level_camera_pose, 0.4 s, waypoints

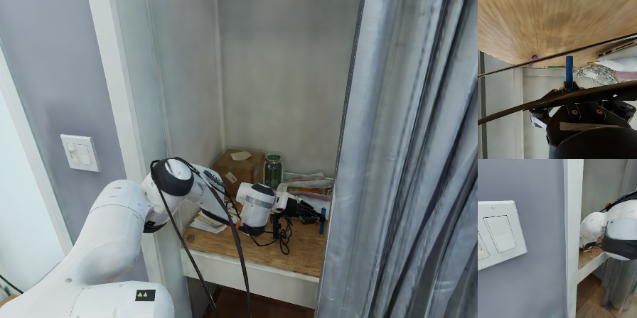R 308 673 878, 94 32 -8, 8 1 100, 17. Camera 761, -1 42 91, 100 2 0
R577668469594532492508501600017

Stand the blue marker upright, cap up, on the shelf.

R578672469594534492508501600000
